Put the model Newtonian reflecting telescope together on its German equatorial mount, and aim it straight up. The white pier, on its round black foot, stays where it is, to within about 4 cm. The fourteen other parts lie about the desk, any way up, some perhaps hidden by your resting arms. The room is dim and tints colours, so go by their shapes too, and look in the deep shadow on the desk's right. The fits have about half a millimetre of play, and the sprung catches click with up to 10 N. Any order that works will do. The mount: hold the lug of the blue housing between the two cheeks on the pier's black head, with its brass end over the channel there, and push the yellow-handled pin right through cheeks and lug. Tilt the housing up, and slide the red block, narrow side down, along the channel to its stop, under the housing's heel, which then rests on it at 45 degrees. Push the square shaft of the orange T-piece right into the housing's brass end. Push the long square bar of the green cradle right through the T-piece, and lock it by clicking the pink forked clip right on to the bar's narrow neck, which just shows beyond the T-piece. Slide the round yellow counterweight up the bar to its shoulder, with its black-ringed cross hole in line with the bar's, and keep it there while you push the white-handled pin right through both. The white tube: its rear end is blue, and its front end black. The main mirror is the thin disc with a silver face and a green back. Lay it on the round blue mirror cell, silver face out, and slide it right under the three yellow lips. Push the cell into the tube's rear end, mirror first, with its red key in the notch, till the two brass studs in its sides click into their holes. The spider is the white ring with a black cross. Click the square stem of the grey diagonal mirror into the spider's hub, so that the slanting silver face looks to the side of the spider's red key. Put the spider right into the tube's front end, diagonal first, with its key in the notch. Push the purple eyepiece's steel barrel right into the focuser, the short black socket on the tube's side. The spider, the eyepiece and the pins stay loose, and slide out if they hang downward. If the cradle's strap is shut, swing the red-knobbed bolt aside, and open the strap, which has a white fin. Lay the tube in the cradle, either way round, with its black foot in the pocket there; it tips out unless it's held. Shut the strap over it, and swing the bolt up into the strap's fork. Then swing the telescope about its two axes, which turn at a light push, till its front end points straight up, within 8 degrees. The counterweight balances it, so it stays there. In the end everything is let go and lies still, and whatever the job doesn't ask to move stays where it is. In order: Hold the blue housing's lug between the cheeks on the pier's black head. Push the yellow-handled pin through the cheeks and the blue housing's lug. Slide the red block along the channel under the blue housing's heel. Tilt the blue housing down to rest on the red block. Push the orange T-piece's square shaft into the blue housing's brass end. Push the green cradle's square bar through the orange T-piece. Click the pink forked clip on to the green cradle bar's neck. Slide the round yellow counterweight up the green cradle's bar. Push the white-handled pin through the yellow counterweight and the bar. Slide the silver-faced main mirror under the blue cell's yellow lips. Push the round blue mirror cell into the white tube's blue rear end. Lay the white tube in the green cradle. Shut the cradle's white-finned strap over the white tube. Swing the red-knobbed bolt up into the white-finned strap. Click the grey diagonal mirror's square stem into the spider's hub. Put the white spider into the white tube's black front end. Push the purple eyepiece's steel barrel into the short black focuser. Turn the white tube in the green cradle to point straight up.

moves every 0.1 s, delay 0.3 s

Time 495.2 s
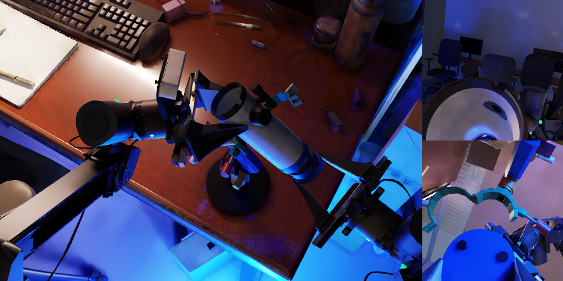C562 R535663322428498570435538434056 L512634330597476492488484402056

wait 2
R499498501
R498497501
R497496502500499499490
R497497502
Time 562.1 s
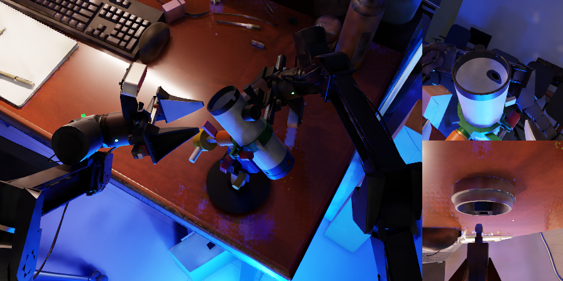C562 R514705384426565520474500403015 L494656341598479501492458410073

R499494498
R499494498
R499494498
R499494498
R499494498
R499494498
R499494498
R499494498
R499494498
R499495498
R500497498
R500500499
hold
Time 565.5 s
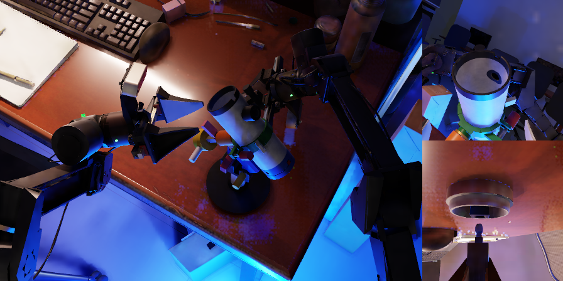C562 R513706383426564518477501403014 L494656341598479501492458410073

R500506499499499499490
R500506500
R500506499500499498490
R500507499
R500508499
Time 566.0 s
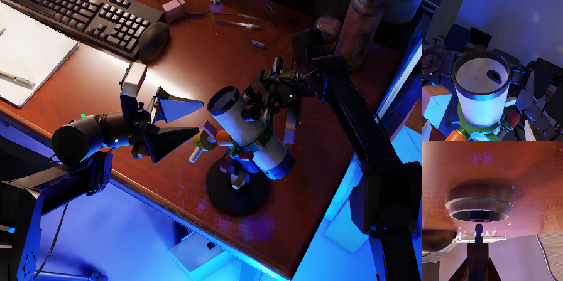C562 R513707383426564518478501402014 L494656341598479501492458410073

R501509500
R501508501
R501505501
R501505501
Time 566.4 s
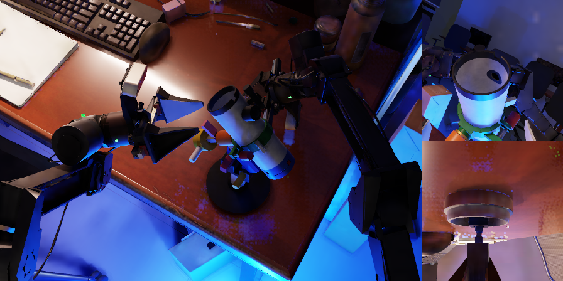C562 R512709383426565516479500402015 L494656341598479501492458410073

R501503501
R501502501
R501502501
R501501501
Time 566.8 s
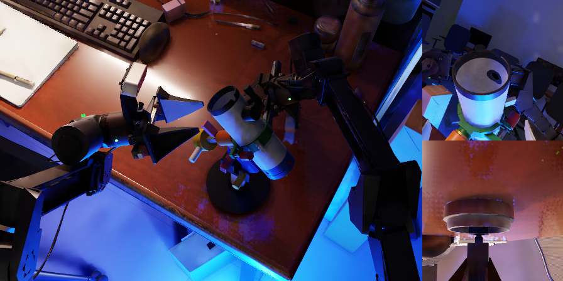C562 R512710383426565516479500402015 L494656341598479501492458410073

hold
hold
R501501501
R501501501
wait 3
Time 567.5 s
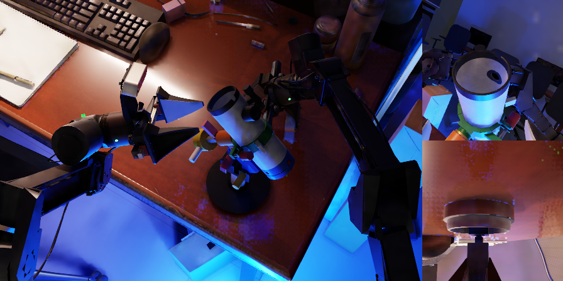C562 R512710383426565517479501402015 L494656341598479501492458410073

R501503500
R501505500
R501506501
R500505501
R500505501
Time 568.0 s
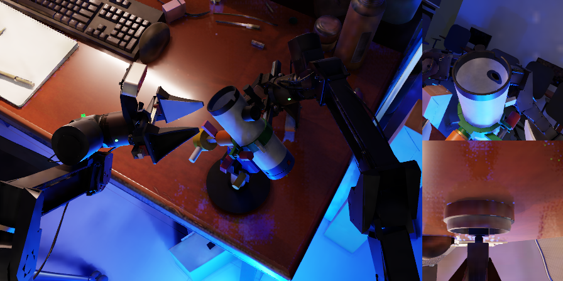C562 R512711383426566517479501402015 L494656341598479501492458410073

R500506501
R501505500
R502505500
R502505500
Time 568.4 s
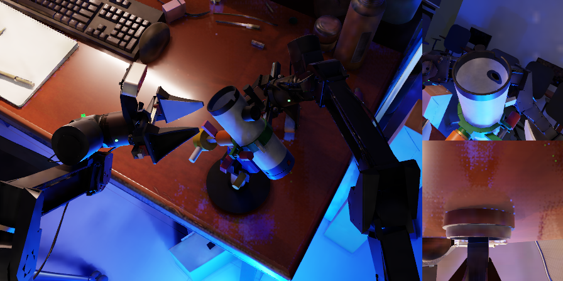C562 R512712383426565517479502402015 L494656341598479501492458410073

R502505500
R502505500
R502506500
R502505500
R502505500
R502505500
R502506500
R502505500
R502505500
R502505500
R502500499
R502495499
R502491498499500500490
R501487498
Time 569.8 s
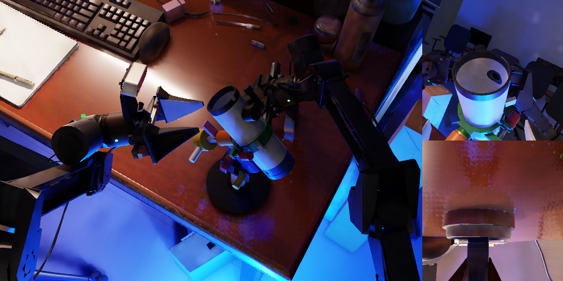C562 R512712383426565517479502402015 L494656341598479501492458410073

R500486497
R500484498501500502490
R500488498
R499491500
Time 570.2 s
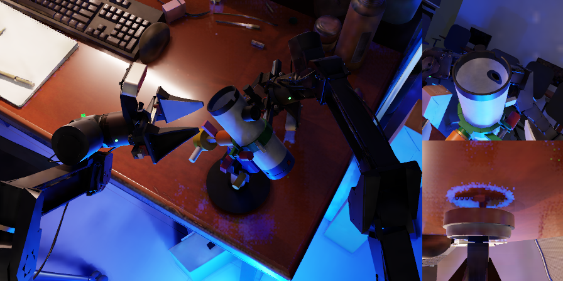C562 R513708383427566517479501402015 L494656341598479501492458410073

R499495500
R499496499
R499495500
R499494500
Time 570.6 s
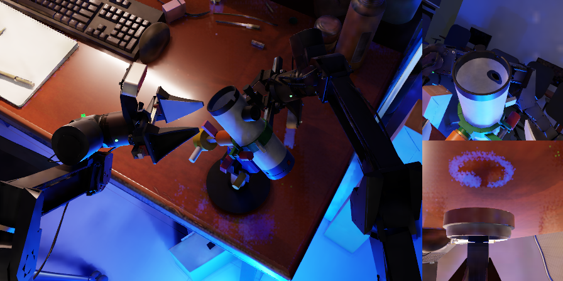C562 R513707382426565517479502402015 L494656341598479501492458410073

R499494500
R499495500
R499495500
R499494500
R499495500
R499495500
R499495500
R499494500
R499494500
R499495500
R499495500
R499494500
R499494500
R501480500503501504490 L497496502504498499500
R502466500506503507490 L494493504508495499500
R503454502509504509490 L491490506511493498500
R503452503509504510490 L490489507512492498500
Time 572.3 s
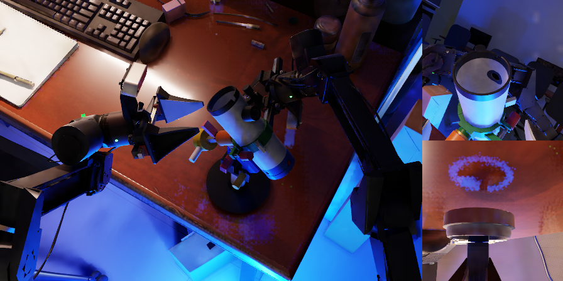C562 R513706382426565517478502402015 L494656342598478501492458410073

R503455501508504510490 L490490507512492498500
R502471501505503507490 L494493505508494499500
R502470501506502507490 L494493505508494499500
R503465500506502508490 L493491507509493499500
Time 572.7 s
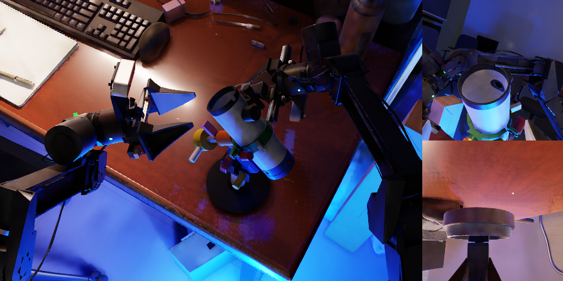C562 R514690382422556528473510404015 L491652344597475507499471404073

R503455500508503509490 L491490509510492499500
R502467501506502507490 L494494507506495499500
R502469500505501506490 L496494508506495499500
R503467499505502506490 L496492509508493499500
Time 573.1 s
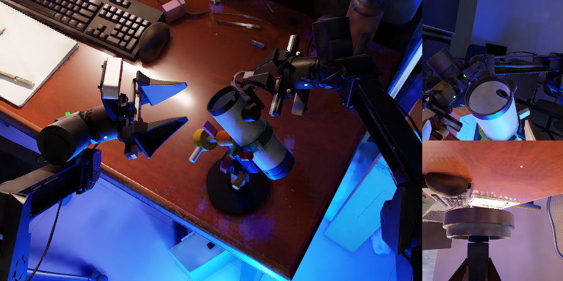C562 R515679382419548535468516406015 L488648345595472511507484402073

R503456499507502508490 L494490511510492498500
R501467500506501506490 L496494508506494499500
R501470500505501506490 L497494508506494499500
R502466499506501506490 L497493510508493499500
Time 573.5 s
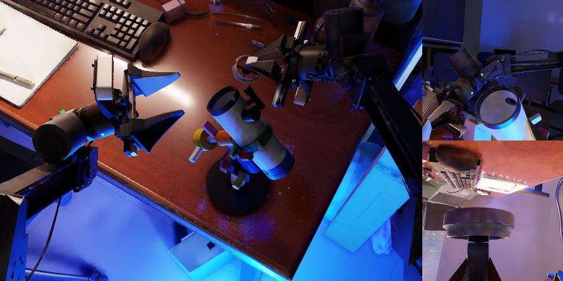C562 R516669381418542539465519408015 L487645347594469514512493401073

R503455499508501507490 L497490512509492498500
R502467499506501505490 L498494510505494499500
R501468500505501505490 L499495510505494499500
R501463500506501506490 L499494512506494499500
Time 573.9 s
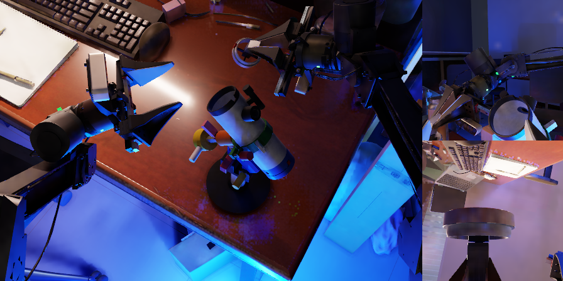C562 R516656381416533544462524411015 L486641350592464517521506402073

R501455499508501507490 L499492514508492498500
R501467498506500505490 L500497511504495499500
R501467499505500505490 L501497511504494499500
R501463499505501505490 L503495513506493499500
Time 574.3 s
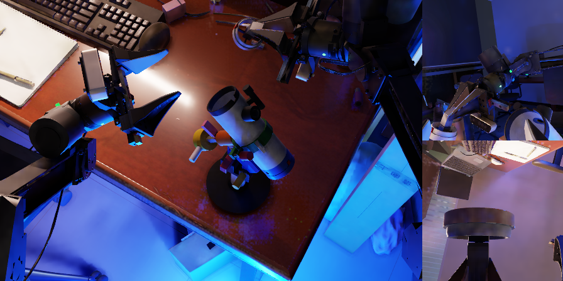C562 R517644381416525548459528413015 L485637352589459520529517406073

R501458499506501506490 L503493515508492499500
R501475500504501504490 L502498512504495499500
R500476500503501503490 L503498512504495499500
R499469499504501504490 L505496512506494499500
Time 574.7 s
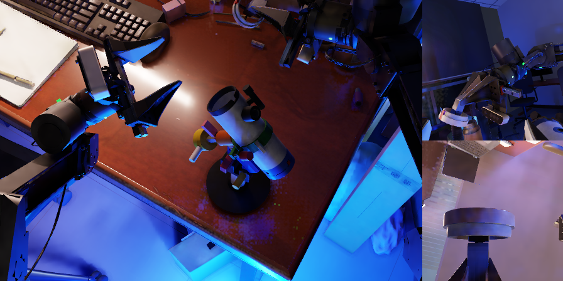C562 R517630381415517550457533416015 L485633355586455522536527411073

R498460498506501505490 L505493513508492499500
R499475500503501504490 L503498511504494499500
R496481496502501503490 L504498513504494499500
R492476491504501504490 L507496514506493499500
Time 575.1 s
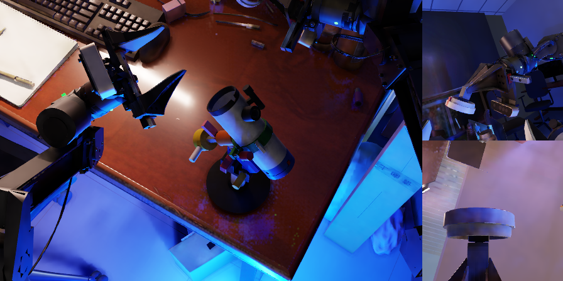C562 R517618380415509552455536419015 L486630357584450522543535417073

R489466487506500505490 L508493514508492499500
R487466479507500505490 L509492516510490499500
R486474476507500505490 L509492517511489499500
R489486484504500503490 L507497514506492499500
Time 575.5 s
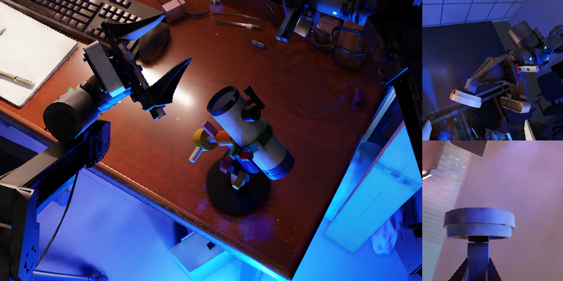C562 R513610377415504552453538420015 L488626360580445523551543425073

R493487489504500503490 L507498514507491499500
R495490490504501503490 L508495516510489499500
R496491493503501502490 L509494518513487499500
R499491497503501502490 L509495517513487500500
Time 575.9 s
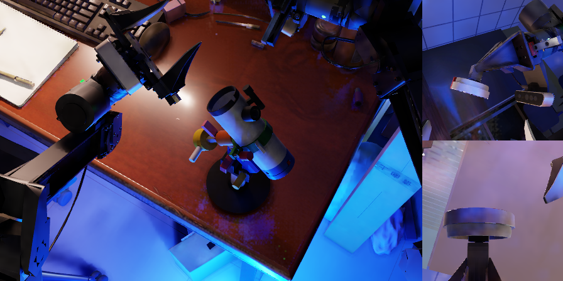C562 R508605370414499551453540421015 L490622363576439523560552439073

R502494500 L506500513506491500500
R502495500 L506500513505492500500
R502494500 L506499513506492500500
R502494500 L507501513506492500500
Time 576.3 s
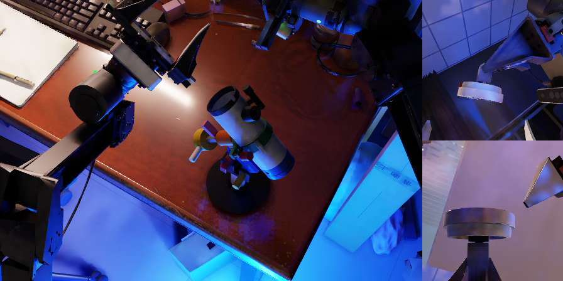C562 R507604368414498551453541422015 L493618366571433521569559458073

R502494500 L505503511502494501500
R502494500 L505502511502494501500
R502495500 L505500512503493500500
R502494500 L505502512502494500500
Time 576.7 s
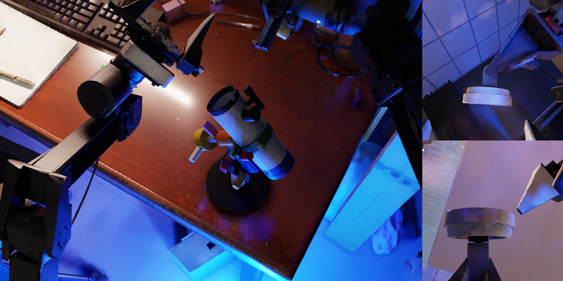C562 R507604368414498551453541422015 L494616368568429520573562471073

R502494500 L505503512501495500500
R502494500 L505502511501495500500
R502494500 L504504510499497501500
R502494500 L504505509497498501500
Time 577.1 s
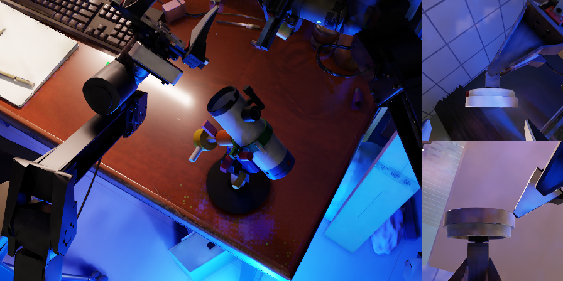C562 R507604368414498551453541422015 L495615369566427519575563481073

R502494500 L503506508496499502500
R502495500 L503506508496500501500
R502497500 L503506507496500501500
R501498500 L503505507496500501500
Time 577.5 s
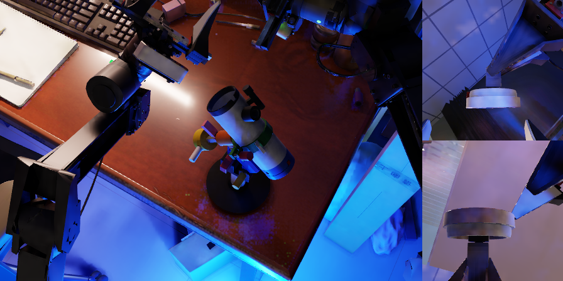C562 R507603368414497551452541422015 L495614370565426519576563485073

L503505507496500501500
L503505507496500501500
L503505507496500501500
L503505507496500501500
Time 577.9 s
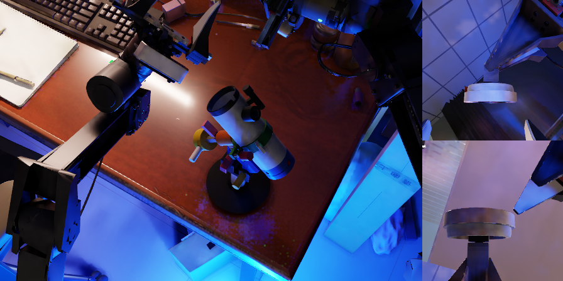C562 R507602368414496551452541423015 L495614370565426519576563485073

L502504506497500501500
L501503504
L500502502
L500501502
L500501502
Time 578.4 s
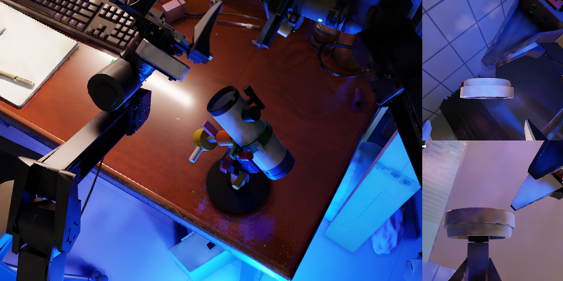C562 R507602368414496552452541423015 L496615371565427521576563483073

hold
hold
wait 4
L504498501502500500500
L508495502504499499500
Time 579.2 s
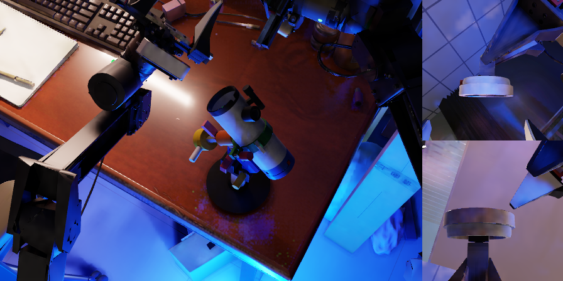C562 R507602368414496552452541423015 L496615372565427521576563483073

L511495503504499499500
L511494503504499499500
L509493504503499499500
L507492504
L507491503
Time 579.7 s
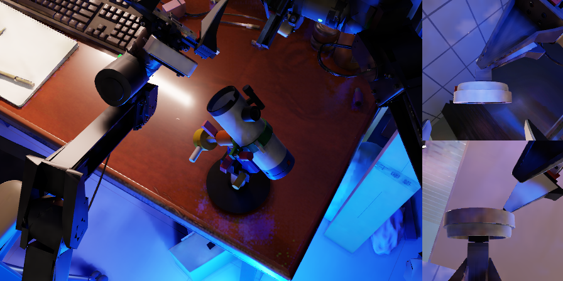C562 R507602368414496552452541423015 L500613372564426518576563486073

L507490503
L506492503
L505495503
L503498502
